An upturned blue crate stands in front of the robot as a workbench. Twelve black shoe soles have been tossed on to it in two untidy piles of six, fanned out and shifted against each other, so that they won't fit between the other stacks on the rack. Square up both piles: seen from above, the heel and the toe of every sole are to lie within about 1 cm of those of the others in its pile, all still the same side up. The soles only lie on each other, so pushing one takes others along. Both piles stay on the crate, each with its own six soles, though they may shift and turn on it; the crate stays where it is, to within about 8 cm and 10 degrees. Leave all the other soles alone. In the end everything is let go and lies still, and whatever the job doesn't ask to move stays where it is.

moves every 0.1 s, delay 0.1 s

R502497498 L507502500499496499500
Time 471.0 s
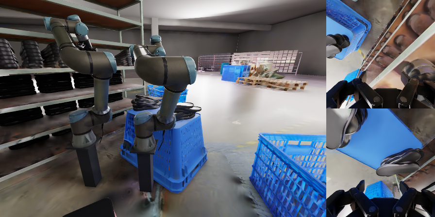C519 R497535545503586550400499509088 L357501559505588548401500510087

R504494497501502500500 L514505500498491497500
R509487493502504501500 L530511501495482494500
R513481490503506501500 L541514502493475491500
R518474485503507501500 L550520503491470490500
R521470483504508501500 L550523504491469489500
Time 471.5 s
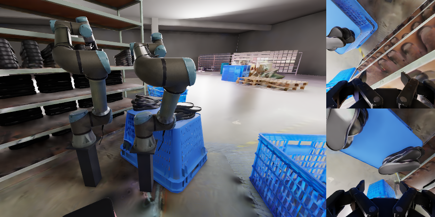C519 R501529541506585552401498515088 L371506560500591541402509480087

R525465480505510502500 L549529504491469489500
R527462478505510502500 L548532505491469489500
R530458476505511502500 L545538506491470490500
R531456475505512502500 L543541508491470490500
R532455474506513502500 L541545508491471490500
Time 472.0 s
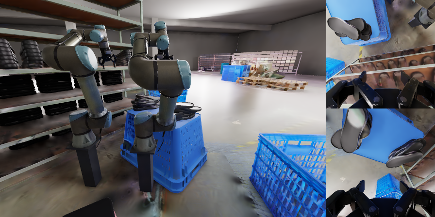C519 R513511531513581557405493531088 L393522562500596527426518435087

R532455473506513502500 L540545508491471490500
R532455474506512502500 L540546508492472491500
R531456475506512502500 L540546508492472491500
R530458476505512502500 L541547508492472490500
R529460477505511502500 L541546508491471490500
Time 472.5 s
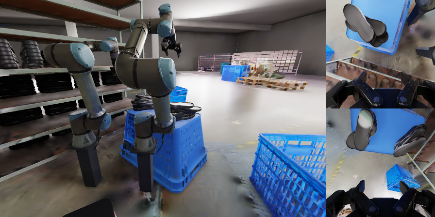C519 R528490519522576561413487548088 L411543565505599514466515407087

R526464479504510502500 L541546509491471490500
R524467481504509502500 L541546508491471490500
R520472484504508501500 L540545508492472490500
R518476487503507501500 L539543507493473491500
R511484491502505501500 L529533506494480494500
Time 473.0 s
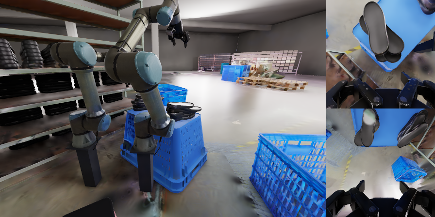C519 R538476510529572563421481559088 L429563569517598506513504401087

R508489494501503501500 L520523504496486495500
R503495498 L509511502498494498500
R502498499 L505505501
hold
hold
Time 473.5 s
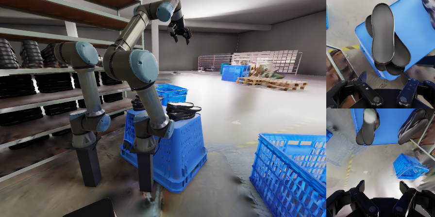C519 R540473509530572562423480560088 L435569570520598505525500403087

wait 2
L501508500498500499500
L501516500497500498500
L504531501495499496500
L506540502493499495500
L517538504494499496500
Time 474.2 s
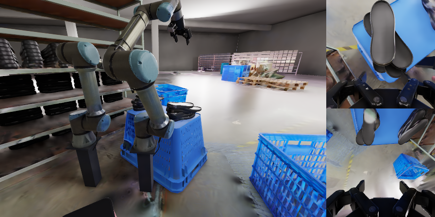C519 R540473509530572563423480560088 L436578570523597499525493404087

L526529506496499497500
L534517507
L535510508
L531505507
L526504506
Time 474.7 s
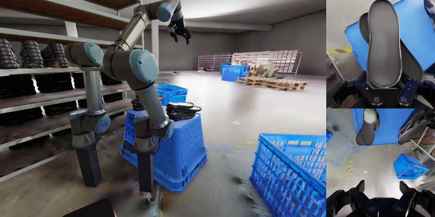C519 R540473509530572563423480560088 L451587573526596496526489404087

L520503505
L519502505
L511501503500500500481
L505500501500500500481
L501493499500499500462
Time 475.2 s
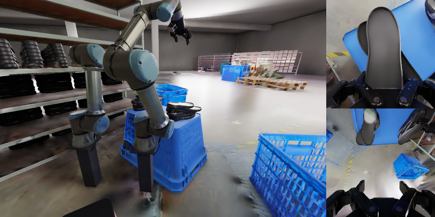C519 R540473509530572563423480560088 L456588575526597496526489404084

L501486497500498500465
L507482486501491501465
L512482475503485502465
L520489463504477502490
L523494459505474502490
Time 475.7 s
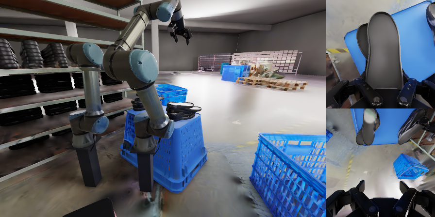C519 R540473509530572563423480560088 L460582567524597502542492410084

L524498458504474502490
L522498461504476503490
L516498471503482502490
L511498480503487501490
L504498491502494500490
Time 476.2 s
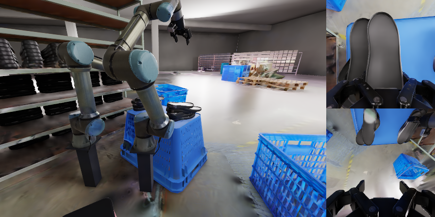C519 R540473509530572563423480560088 L469582551517597515571498429084

L502499496
hold
hold
hold
hold
L495497504502500499490
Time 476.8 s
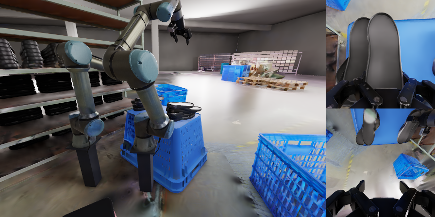C519 R540473509530572563423480560088 L469581550517597516572499431084

L489494508504500497490
L475496520504500497490
L466499529503500498490
L467505528
L476508521
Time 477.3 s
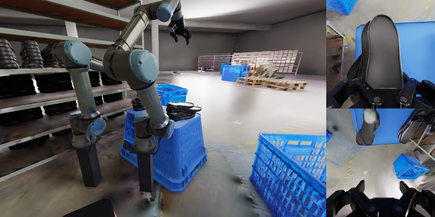C519 R540473509530572563423480560088 L458581560520596521572500431084

L489513510
L495516505
L500512500500500500514
L500506500
L494497495
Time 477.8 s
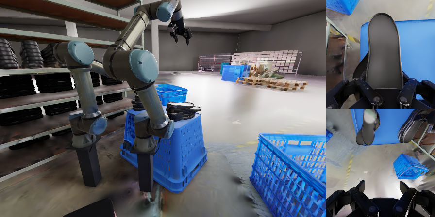C519 R540473509530572563423480560088 L456585561520596521572500431084

L489493489
L478483478
L471478472
L468468470497500502500
L471464473494500505500
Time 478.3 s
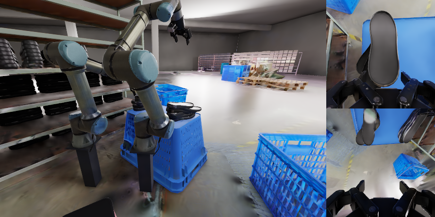C519 R540473509530572563423480560088 L445576551519596519572500431087

L481467482493500505500
L488475489495500505500
L495488497497500502500
L498494499
hold
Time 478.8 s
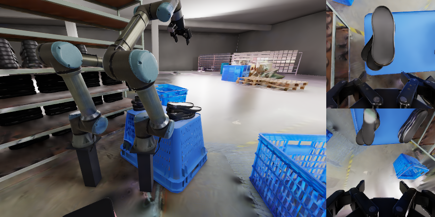C519 R540473509530572563423480560088 L441567547514598513572499431087

hold
hold
L500511500
L500520500501500500500
L500538500502501499500
L500547501503501499500
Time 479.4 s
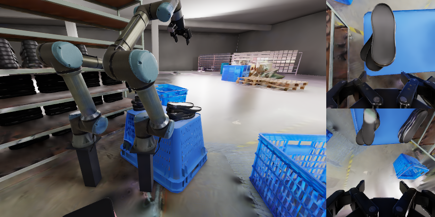C519 R540473509530572563423480560088 L441574547514598514572500430087

L507547507
L514540515502500499500
L523525522
L527516525
L526507524
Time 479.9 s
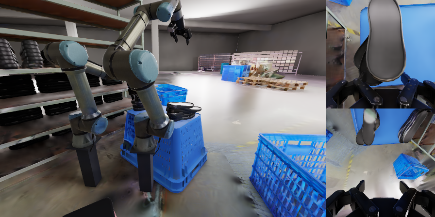C519 R540473509530572563423480560088 L448590554516597517571500430087

L521506520
L516504516
L515503514
L509502509500500500481
L504500504500500500481
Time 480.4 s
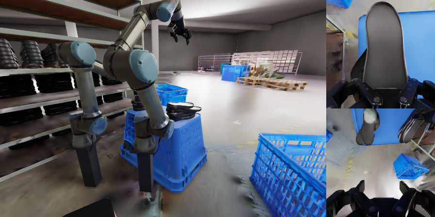C519 R540473509530572563423480560088 L456592561516597517571500430087

L502492499500501500462
L504483497500501500464
L517480487501502499464
L527482478501503499464
L540491467501504498490
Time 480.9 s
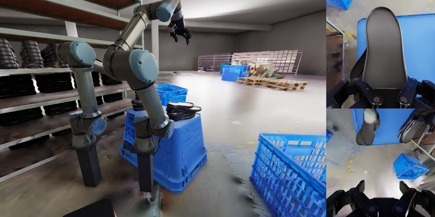C519 R540473509530572563423480560088 L461586557517597516570500428084

L545496463501505498490
L539500469501504497490
L528501478501503498490
L513500492
L506500496
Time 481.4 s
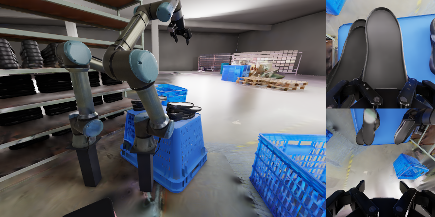C519 R540473509530572563423480560088 L476585545521596517566499425084

hold
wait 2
L506501495501501499490
L513502489503502498490
L529505476506504495490
L540507467508505492490
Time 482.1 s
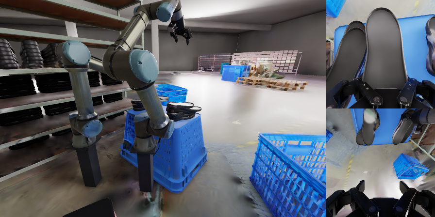C519 R540473509530572563423480560088 L480586542523595520564500423084

L544517463509505491490
L540525466508505492490
L525538478505503496490
L513544488502502498490
L502549497
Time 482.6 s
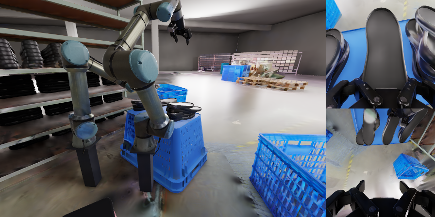C519 R540473509530572563423480560088 L495599529534590527559502419084

L501548498
L500538499
L500529500
L501514500500500500514
L500507499
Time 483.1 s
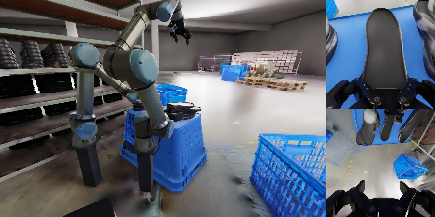C519 R540473509530572563423480560088 L495614529535590527559502419085

L493496494
L485490489
L472478480
L464472474
L458461481
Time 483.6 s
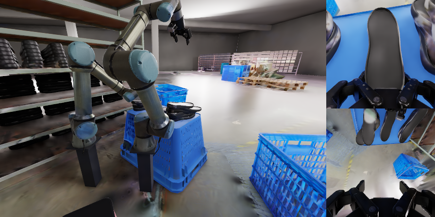C519 R540473509530572563423480560088 L487608523535590527559502419087

L456456492499501501500
L453451512498502502500
L452451522497503504500
L447461535497503504500
L442473537496503505500
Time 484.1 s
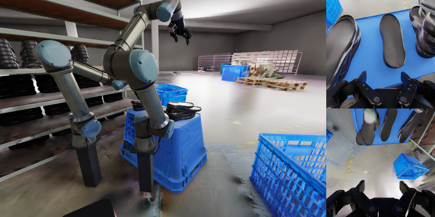C519 R540473509530572563423480560088 L465587528532592523556502417087

L437487540496504505500
L436490540496504505500
L438494539496504504500
L440493538496503504500
L455495528497503504500
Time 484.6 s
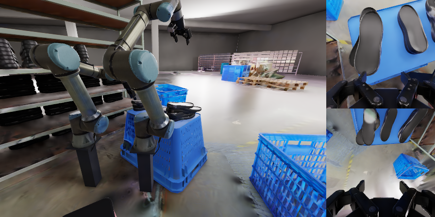C519 R540473509530572563423480560088 L437583546526595515551500414087

L467497520498502503500
L485500509
L494500504
hold
hold
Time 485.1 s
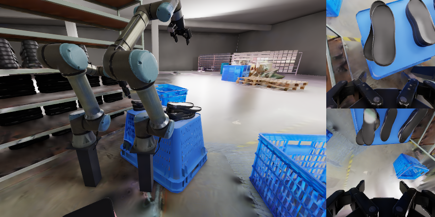C519 R540473509530572563423480560088 L428582551523596513550500413087

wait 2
L501511500
L501522500
L509534504
L517539508
L529530514
L534518518
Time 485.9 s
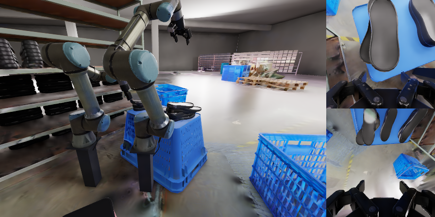C519 R540473509530572563423480560088 L434595554524596513550500413087

L533506518
L527504515
L521502511
L519502510
L511502506500500500481
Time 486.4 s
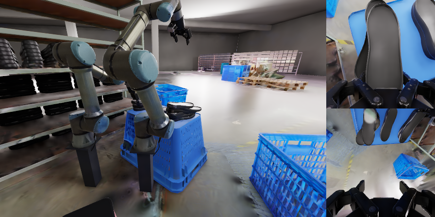C519 R540473509530572563423480560088 L446597560524596513550500413087

L505501503500500500481
L501491500500501500462
L502483499500502500465
L509481491500509500465
L515485485500514499465
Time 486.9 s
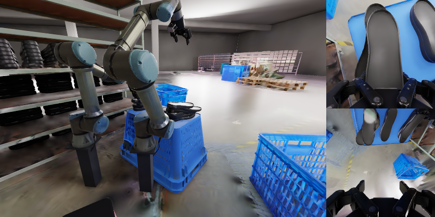C519 R540473509530572563423480560088 L448593560524596512547499412083

L518492482500517499490
L516495485500515499490
L510499491500509500490
L504499496500503500490
hold
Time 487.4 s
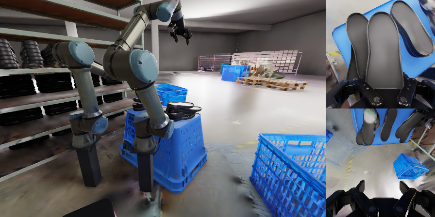C519 R540473509530572563423480560088 L454591554526596507530499404083

hold
hold
L501501504502497496490
L502502509505494493490
L506501522505484493490
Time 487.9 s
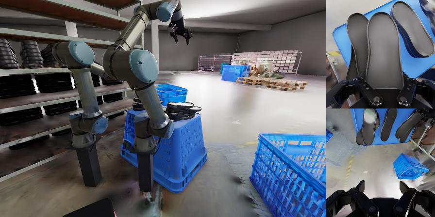C519 R540473509530572563423480560088 L455591556530595510533500406083

L510499532503476496490
L510505531501477499490
L508510523501483500490
L504517511500493500490
L502519505500497500490
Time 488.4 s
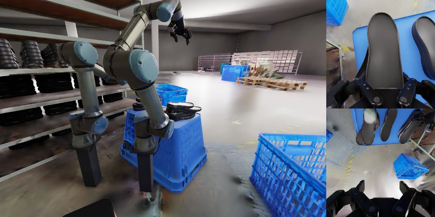C519 R540473509530572563423480560088 L458594567528593522558501419083

L500514500500500500514
L500507500
L493497496
L487493491
L473485482
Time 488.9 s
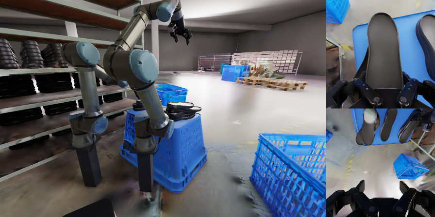C519 R540473509530572563423480560088 L455596565528593522558501419087

L465480477
L462471475497500502500
L465466476495500505500
L476469484494500506500
L484475490496500505500
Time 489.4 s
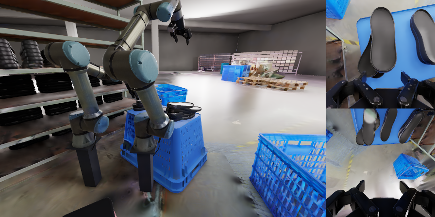C519 R540473509530572563423480560088 L441584555524596517558500419087

L494488497498500503500
L497494499
hold
hold
hold
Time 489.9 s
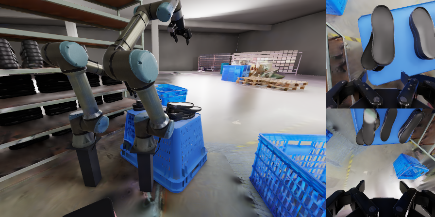C519 R540473509530572563423480560088 L440581554521597515558500419087

hold
L501510501
L501521501501500499500
L502538500502500498500
L502548500502500497500
L510548507502500498500
L517541513502500498500
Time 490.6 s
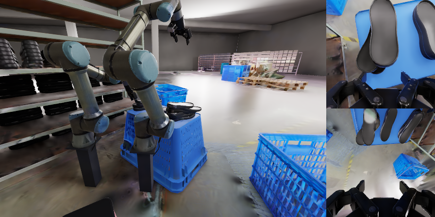C519 R540473509530572563423480560088 L442598556524595518558501419087

L528524518
L531514520
L530504520
L524503517
L520502513
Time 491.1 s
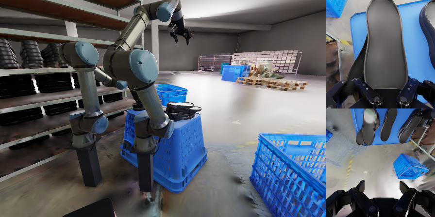C519 R540473509530572563423480560088 L454603564525595519558501419087

L518502512
L511501507500500500481
L504500503500500500481
L502491498500500500462
L504483496500500500464
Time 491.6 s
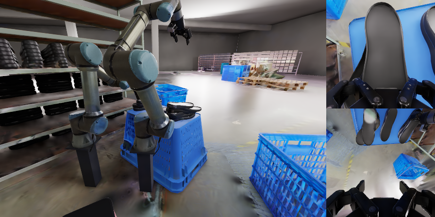C519 R540473509530572563423480560088 L458603567525595519558501419084

L515479484501499499464
L525481474502499497465
L537490461502500496490
L541497457503500495490
L535502463502500496490
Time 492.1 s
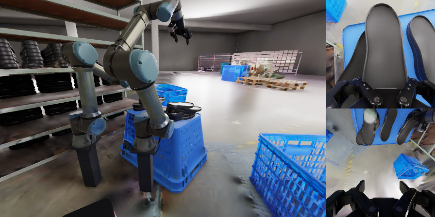C519 R540473509530572563423480560088 L470597554528594521559500419084

L525501473502500497490
L511499489
L505500495
hold
hold
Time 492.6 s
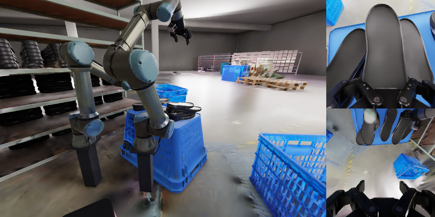C519 R540473509530572563423480560088 L476598547531593522559500419084

hold
L508500492
L516500484499499501490
L533500466499499502490
L543500454498499504490
L542504454499500503490
L532508464499500503490
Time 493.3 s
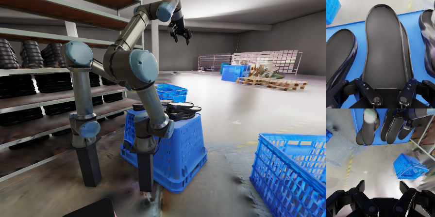C519 R540473509530572563423480560088 L491598532527594521559501420084

L516515482
L508518492
L500514500500500500514
L499507500
L493495496
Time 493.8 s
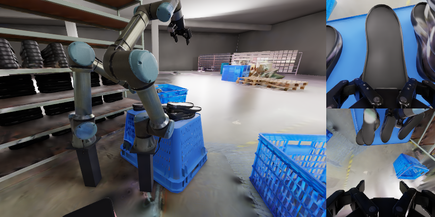C519 R540473509530572563423480560088 L495603528526594521559502420086

L487489491
L476476483
L469469477
L461468484500501500500
L459473493499503500500
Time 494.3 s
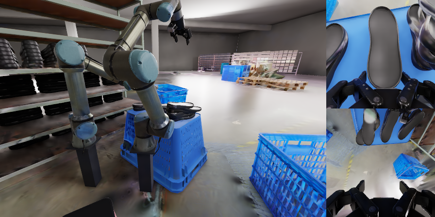C519 R540473509530572563423480560088 L484593521526594521559502419087

L454483517499506500500
L450490532499508500500
L446497545500509499500
L445499545500509499500
L445504546500510499500
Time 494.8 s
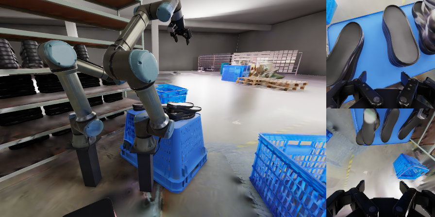C519 R540473509530572563423480560088 L461588535529594517549501413087

L445507546500510500500
L446510546499510500500
L446511545499509500500
L448512544499509500500
L450512542500509500500
